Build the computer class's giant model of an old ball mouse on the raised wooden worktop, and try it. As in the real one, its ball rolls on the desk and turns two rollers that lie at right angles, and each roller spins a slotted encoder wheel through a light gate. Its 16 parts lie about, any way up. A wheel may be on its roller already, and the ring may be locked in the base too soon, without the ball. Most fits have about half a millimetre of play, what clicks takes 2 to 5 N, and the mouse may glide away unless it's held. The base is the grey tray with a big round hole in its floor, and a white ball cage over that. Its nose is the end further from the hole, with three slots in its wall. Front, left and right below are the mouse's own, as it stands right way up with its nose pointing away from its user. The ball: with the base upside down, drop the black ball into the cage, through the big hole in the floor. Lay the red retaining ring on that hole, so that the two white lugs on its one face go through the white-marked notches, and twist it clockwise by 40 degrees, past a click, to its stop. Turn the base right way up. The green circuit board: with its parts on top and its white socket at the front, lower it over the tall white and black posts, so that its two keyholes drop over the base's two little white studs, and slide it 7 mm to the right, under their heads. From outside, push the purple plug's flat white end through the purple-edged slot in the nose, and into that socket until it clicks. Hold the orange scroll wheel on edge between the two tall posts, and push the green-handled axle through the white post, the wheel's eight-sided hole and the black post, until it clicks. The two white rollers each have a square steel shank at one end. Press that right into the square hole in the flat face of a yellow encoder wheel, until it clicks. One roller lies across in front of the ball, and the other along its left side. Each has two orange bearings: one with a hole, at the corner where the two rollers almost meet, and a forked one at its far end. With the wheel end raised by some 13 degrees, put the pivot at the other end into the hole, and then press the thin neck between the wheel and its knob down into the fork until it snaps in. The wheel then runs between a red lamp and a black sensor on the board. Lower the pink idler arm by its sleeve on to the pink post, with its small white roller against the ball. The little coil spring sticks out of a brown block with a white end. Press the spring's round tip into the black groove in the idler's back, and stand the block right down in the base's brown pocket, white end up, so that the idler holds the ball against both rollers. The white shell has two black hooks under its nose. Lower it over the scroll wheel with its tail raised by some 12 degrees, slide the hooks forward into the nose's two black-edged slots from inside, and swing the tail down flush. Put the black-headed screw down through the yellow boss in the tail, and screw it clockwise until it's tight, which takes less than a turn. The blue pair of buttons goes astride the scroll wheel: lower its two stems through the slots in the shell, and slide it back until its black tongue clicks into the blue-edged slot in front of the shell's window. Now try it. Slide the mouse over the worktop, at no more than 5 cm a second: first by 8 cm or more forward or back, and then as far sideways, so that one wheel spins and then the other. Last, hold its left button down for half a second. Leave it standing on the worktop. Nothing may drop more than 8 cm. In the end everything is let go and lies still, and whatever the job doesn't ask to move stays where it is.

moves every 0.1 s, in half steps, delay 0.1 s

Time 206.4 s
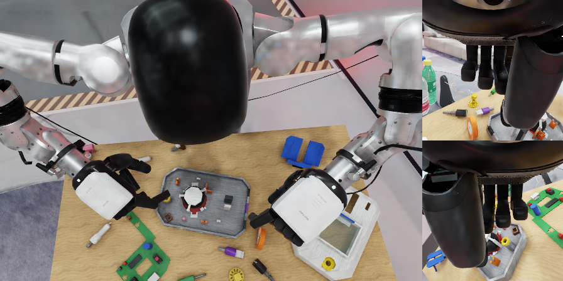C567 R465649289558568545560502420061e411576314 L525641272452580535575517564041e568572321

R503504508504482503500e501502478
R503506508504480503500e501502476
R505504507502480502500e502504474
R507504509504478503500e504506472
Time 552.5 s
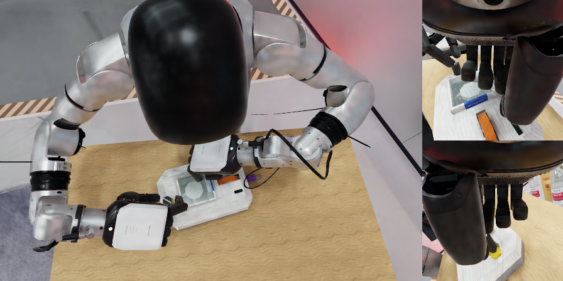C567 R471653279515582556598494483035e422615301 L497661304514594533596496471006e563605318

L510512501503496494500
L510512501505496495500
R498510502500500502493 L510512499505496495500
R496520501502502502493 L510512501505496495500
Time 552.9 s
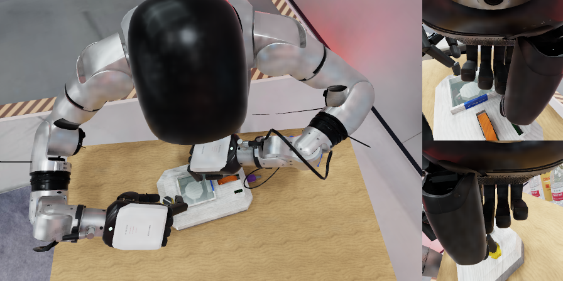C567 R471653279514582556598494483035e422615301 L497661304514594532595496471006e563605318

R498520502 L510512499503494494500
R500520502 L510512499503494494500
R502518500 L510512499503494494500
R502520500 L510512501505496495500
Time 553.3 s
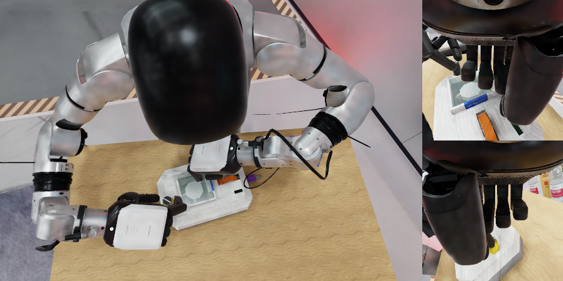C567 R470656280514581557598496482034e423616301 L497661304514594532596496471006e563605318

R502520500 L510512501505496495500
R500520502 L510512501505496495500
R502520502 L510512499505494495500
R502514502 L510512499505494495500
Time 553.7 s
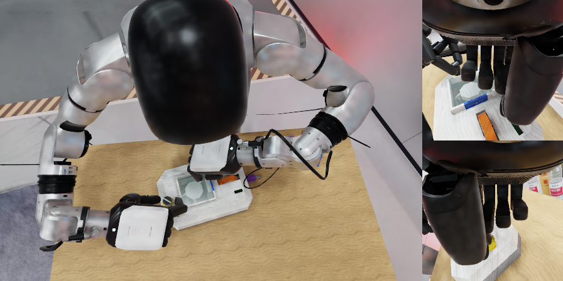C567 R471659280514581556598495482034e425618300 L497661304514594532595496470006e563605318

R502510502500498500469 L510512499503494494500
R502504502500498500469 L510512499503496494500
R502504502500500500487 L510512499503496494500
R502504502500500500487 L510512501505496495500
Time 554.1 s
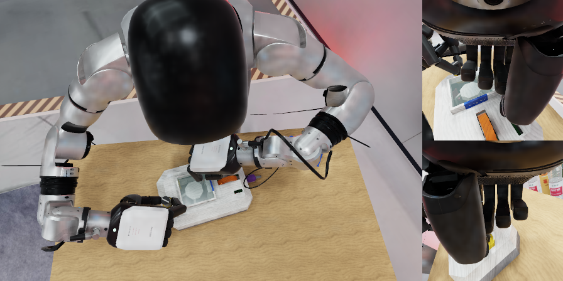C567 R470660279514582556598495482019e425618300 L497661304514594532596496471006e563605318

R502504502500500500487 L510512501505496495500
R501504504 L510512501505496495500
R502502502 L510512499505496495500
R502502502 L510512499503496494500
R501502504 L510512499503496494500
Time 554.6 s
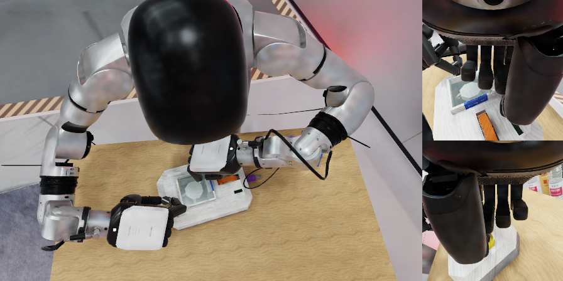C567 R470660279514582556598495482019e425618300 L497661304514594532595496471006e563605318

R501502504 L510512499503494494500
L510512501505494495500
L510512499505494495500
L510512501505496495500
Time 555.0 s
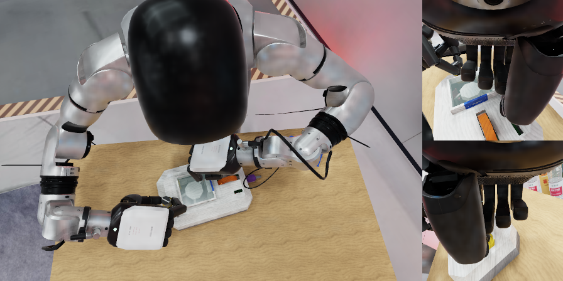C567 R471660279514582556598495482019e425618300 L497661304514594532596496471006e563605318

L510512499505496495500
L510512499503496494500
L510512499503494494500
L510512499503494494500
L510512499505496495500
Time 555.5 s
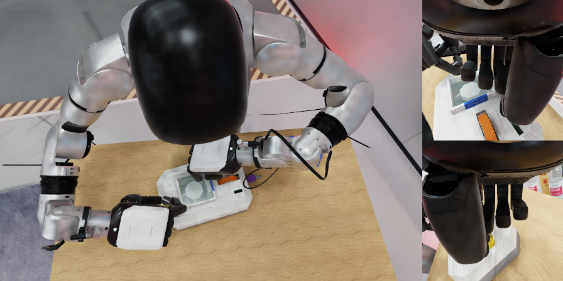C567 R471660279514582556598495482019e425618300 L497661304514594532596496471006e563605318

L510512501505496495500
L510512501505496497500
L510512499503494494500
L510512499503494494500
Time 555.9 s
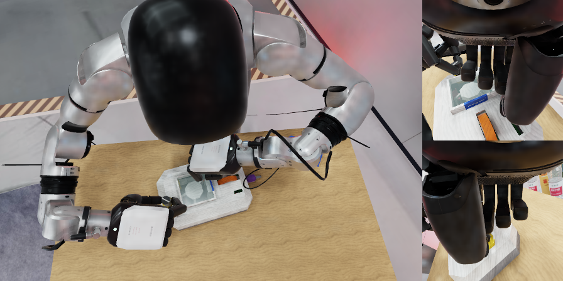C567 R471660280514582556598495482019e425618300 L497661304514594533595496470006e563605318

L510512499503494494500
L510512501505494495500
L510512501505496495500
R500502500502514500490 L510512501505496495500
R500502500502528500490 L510512501505496495500
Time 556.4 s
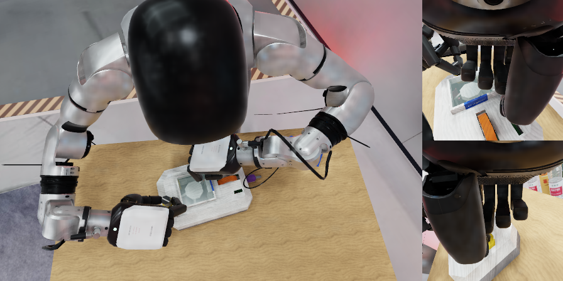C567 R471660280515582556598495481019e425619302 L497661304514594532595496471006e563605318

R501502496500536502490 L510512499505494495500
R501502494495538503490 L512512500503494494500
R501502496495538503490 L512512500503494494500
R499502494497540504490 L510512499503494494500
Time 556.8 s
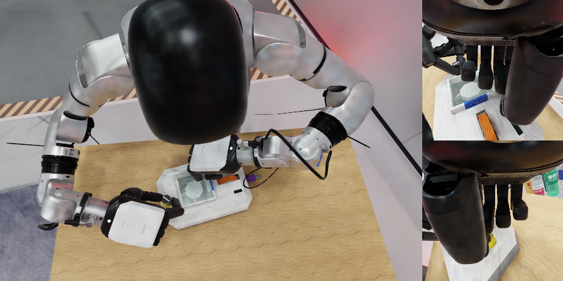C567 R471660280527581552592495460019e423621312 L497661304514594532596496471006e563605318

R499502494497538504490 L510512499505496495500
R499500496497538504490 L510512499505496495500
R497500494497538504490 L510512499505496495500
R497500494497538504490 L510512499503494494500
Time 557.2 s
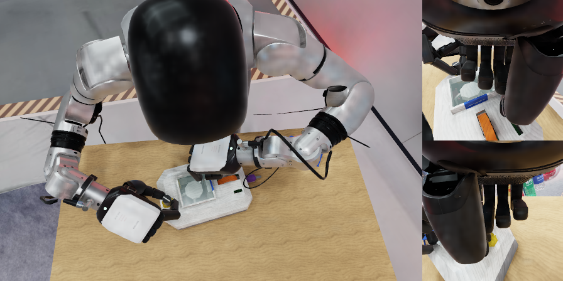C567 R471660280539580545579495439019e425623324 L497661304514594533595496471006e563605318

R497500494497524504490 L510512499503496494500
R497500494497512504490 L510512499503496494500
R497500494 L510512499505496495500
R497500494 L510512499505496495500
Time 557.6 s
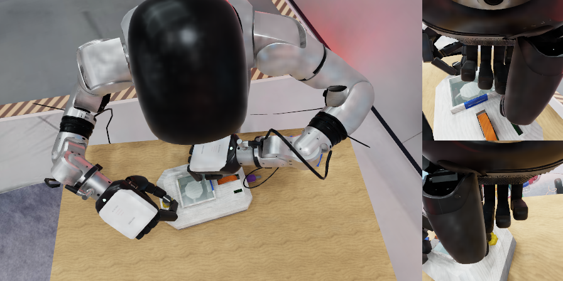C567 R471660280545580540570496429019e427624331 L497661304514594533596496471006e563605318

R495500493 L510512499505496495500
R497500494 L510512499503494494500
R497500495 L510512499503494494500
R497500495 L510512499503494494500
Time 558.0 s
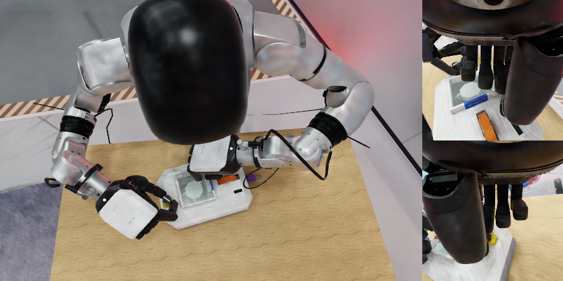C567 R471660280544581539570496429019e428624332 L497661304514593533595496471006e563605318

R497500495 L510512499503496494500
R497500495 L510512499503496496500
R497500495 L510512499503496496500
R497500495 L510512499503496494500
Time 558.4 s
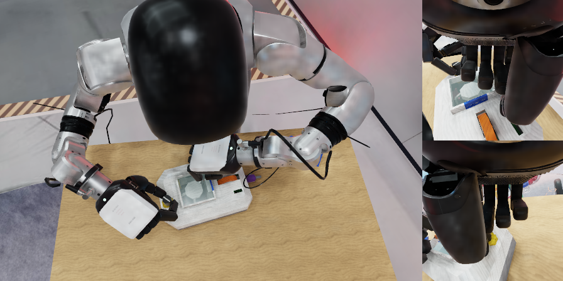C567 R471660280544581539570496429019e428624332 L497661304514594532595496471006e563605318

R497500495 L510512499505494495500
R496500497 L510512499505494495500
L510512499505494495500
L512512500503494494500
L512512500503494494500
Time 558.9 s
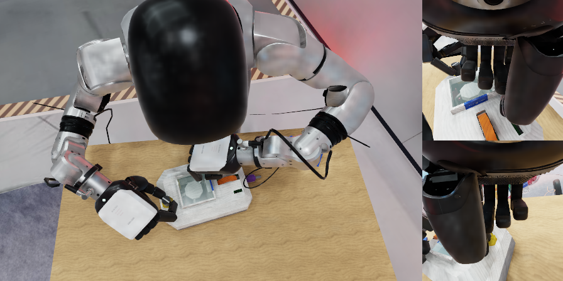C567 R471660280544581539570496429019e427624332 L497661304513594532596497471006e563605318

L512512500503496494500
L512512500505496495500
L512512500505496495500
L512512500505496493500
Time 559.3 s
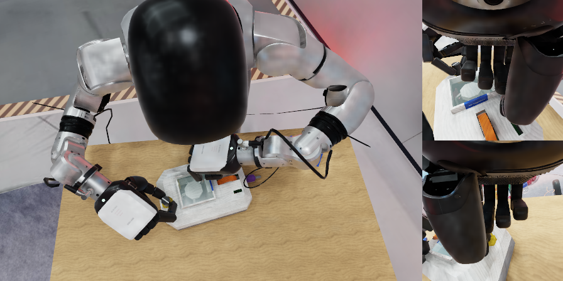C567 R471660280544581539570496429019e427624332 L496661304513594533596497471006e563605318

L512512500503496492500
L512512500503496492500
L512512500503496494500
L512512500503496494500
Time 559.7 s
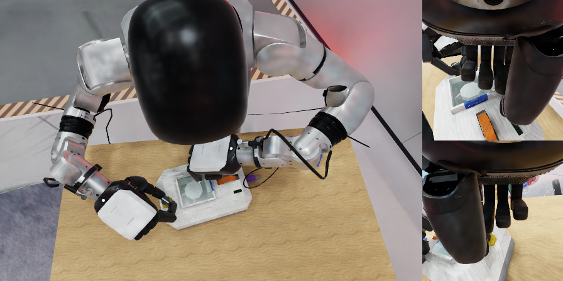C567 R471660280544581539570496429019e427624331 L496661304513594532596497471006e563605318

R500500502500484500490 L512512500503496494500
R500500502500470500490 L512512500505496495500
R499502504500460500490 L514512500505496493500
R503504508500458498490 L516512502505496493500
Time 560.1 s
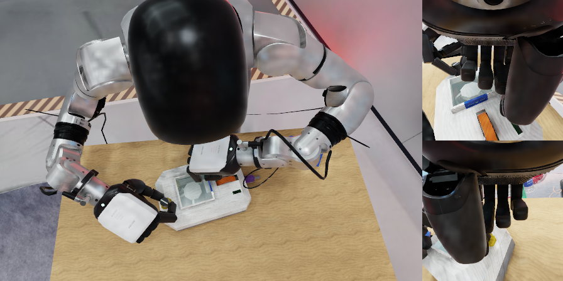C567 R470660279539582542577496436019e425623326 L496661303512594533596497472006e563605318

R503504508502458498490 L514512502503498492500
R503504510504458499490 L514512502501498492500
R503504510504458499490 L516512502503498492500
R503504510504458499490 L514512502503498492500
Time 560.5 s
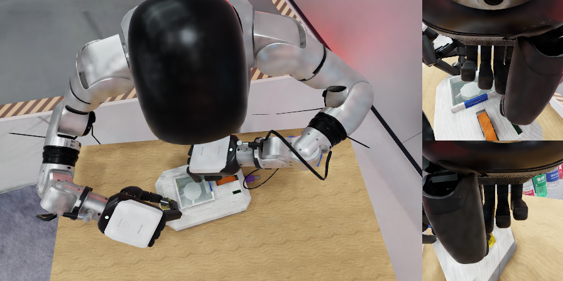C567 R470661279526582550591497458019e423621313 L496661303512594533596497472006e563605318

R503504510502458498490 L514512502503498494500
R503504510504458499490 L516512502503498492500
R503504510504472499490 L514512502503498494500
R502506512504486499490 L514510504503498494500
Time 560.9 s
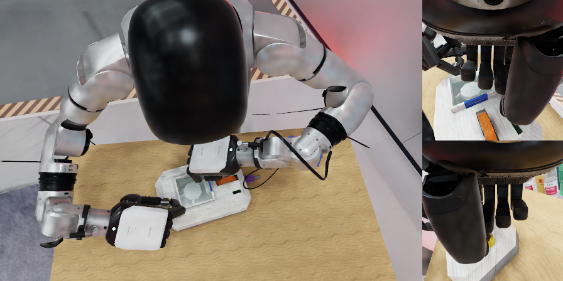C567 R470661279513582555598497480019e424618301 L496661303512594533596497472006e563605318

R503504510 L514510502503498494500
R503504510 L514510504503498492500
R503504510 L514512504503498492500
R503504510 L514512504503498492500
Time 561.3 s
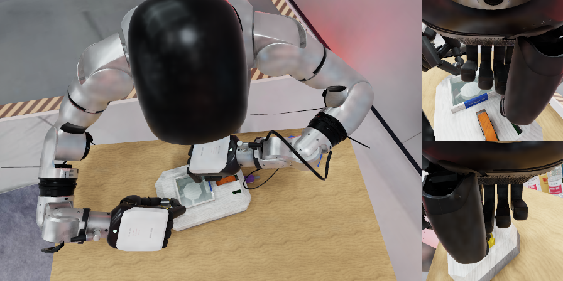C567 R470661279513582556598497482019e425618299 L496661303512594533596498473006e563605318

R503504508 L514512502501498492500
R503504508 L514512502503498492500
R503504506 L514512502503500494500
R501504506 L514512504503500494500
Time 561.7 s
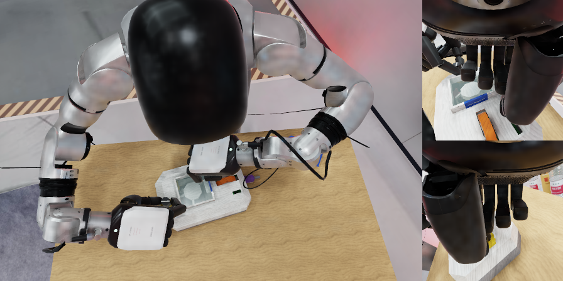C567 R470661279512582556599496484019e425618299 L496661303512594533596497473006e563605318

R501504506 L514510504503498494500
R501504506 L514510504503498492500
R501504506 L514510504503498492500
R501504506 L514512504503498492500
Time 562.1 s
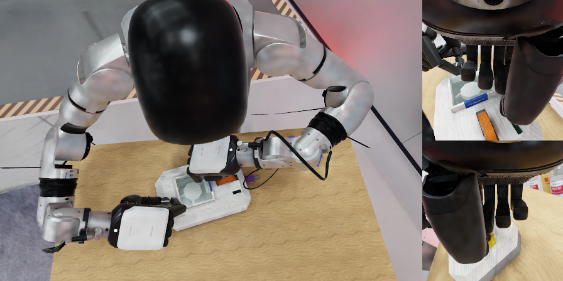C567 R470661279512582556599496484019e425618299 L496661303512594533596498473006e563605318

R501504506 L514512502501498492500
R501504506 L516512502501500492500
R501504506 L514512502503498494500
R501504506 L514510504503498494500
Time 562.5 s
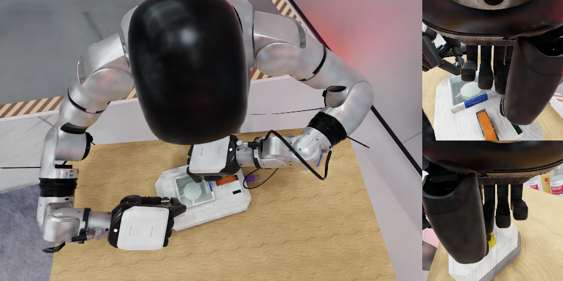C567 R470661279512582556599496484019e425618299 L496661303512594533596497473006e563605318

R499504504502516500490 L514510504503498494500
R498506502502532500490 L514510504503500494500
R498504498500542500490 L514510502503500494500
R497506494499544504490 L514512502503498494500
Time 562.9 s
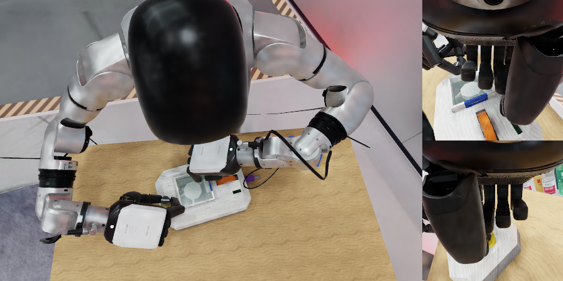C567 R470661280520581555596495472019e424619305 L496661303512593533596498472006e563605318

R497506494499546504490 L512510500501498494500
R497506494499548504490 L512510500501498492500
R495506493499548506490 L514512502501498492500
R495506493499548506490 L512510502503498494500
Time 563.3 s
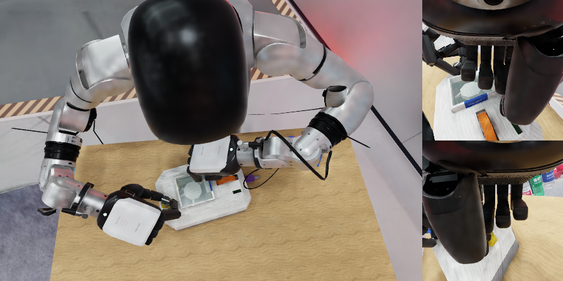C567 R470661280536580548584494447019e423622319 L496661303512594533596497472006e563605318

R495506495499546506490 L514510502503498494500
R495506495499546506490 L514510502503498494500
R493506495501546506490 L512510500503498494500
R493506495501546506490 L514512500503498494500
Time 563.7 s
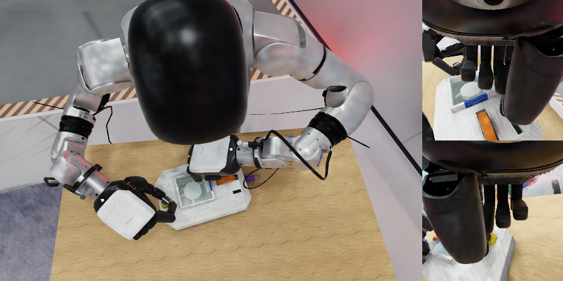C567 R471661280548580536566495425019e428624333 L496661303512594533596497472006e563605318

R492506497501546508490 L514512502503498494500
R492506499501546508490 L512510502501498494500
R494506499501546508490 L514512500501498492500
R494506499501546506490 L512510502501498492500
